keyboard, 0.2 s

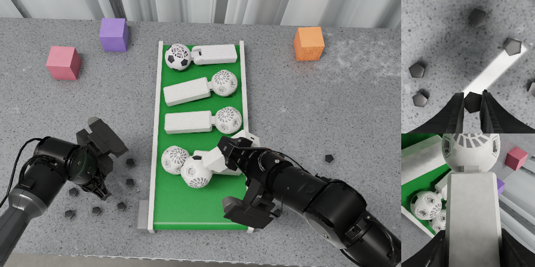R 55 633 265, -48 60 64, -74 -67 6, 44. L -229 788 269, 6 99 15, 68 7 -73, 18. Camera 850, -1 91 42, 100 1 0

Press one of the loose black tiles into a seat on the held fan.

R> x44 L> d34 r27 w2 i3 q2 l4 x5
